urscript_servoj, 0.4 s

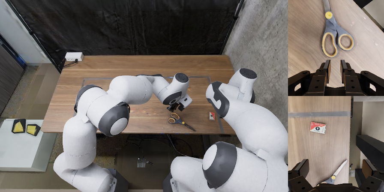R joints -11 -22 -18 -151 -9 129 24, 350 -440 234, 0 0 -100, -100 2 0, 85. L joints -27 26 -21 -113 13 136 37, 418 -199 120, 0 0 -100, -67 74 0, 17. Camera -97 -27 1106, 53 2 -85, 1 -100 -2
servoj([-0.1847, -0.3884, -0.3150, -2.6277, -0.1500, 2.2468, 0.4253]) # right
rq_move(0) # right
servoj([-0.4663, 0.4454, -0.3737, -1.9712, 0.2235, 2.3779, 0.6504]) # left
rq_move(203) # left

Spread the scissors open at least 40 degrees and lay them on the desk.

servoj([-0.5010, 0.5256, -0.3678, -1.8795, 0.2526, 2.3606, 0.6521]) # left
rq_move(204) # left
